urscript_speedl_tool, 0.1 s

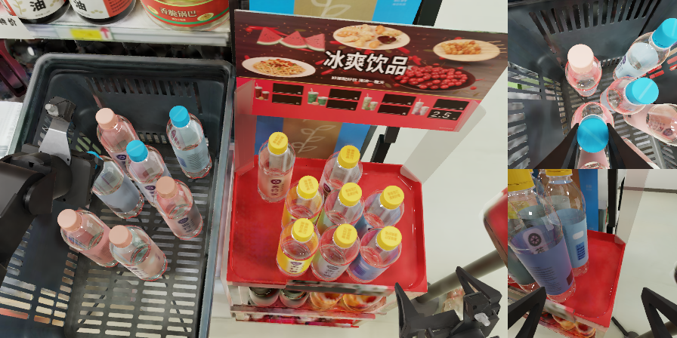R 271 759 138, -24 34 91, 97 1 25, 99. L -247 673 300, 21 80 56, 95 -5 -30, 28. Camera 870, 0 92 40, 100 0 0

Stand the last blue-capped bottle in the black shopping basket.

speedl(in_tool([0.000, 0.000, 0.000, 0.00, 0.00, 0.00]), a=5) # right
rq_move(3) # right
speedl(in_tool([-0.011, 0.000, 0.023, 0.00, 0.00, 0.00]), a=5) # left
rq_move(255) # left
